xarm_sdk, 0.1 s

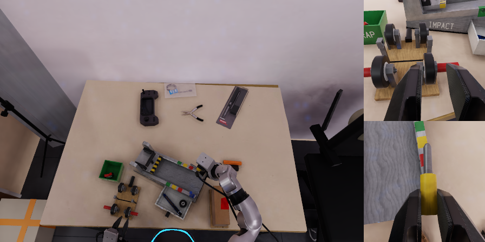R 364 -88 126, 27 51 -82, 85 -53 -5, 16. L 156 224 75, 93 -24 -26, -25 -97 -1, 25. Camera 67 -24 1099, 48 3 -88, 5 -100 -1
right.set_servo_cartesian([363.6, -88.0, 126.0, -176.4, -35.1, 55.9])
right.set_gripper_position(163)
left.set_servo_cartesian([156.1, 224.3, 74.6, -178.9, -74.8, -15.5])
left.set_gripper_position(265)

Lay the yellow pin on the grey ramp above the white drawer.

right.set_servo_cartesian([343.3, -65.2, 121.6, -177.5, -32.6, 66.9])
right.set_gripper_position(0)
left.set_servo_cartesian([156.2, 224.1, 74.7, -179.1, -74.8, -15.3])
left.set_gripper_position(274)
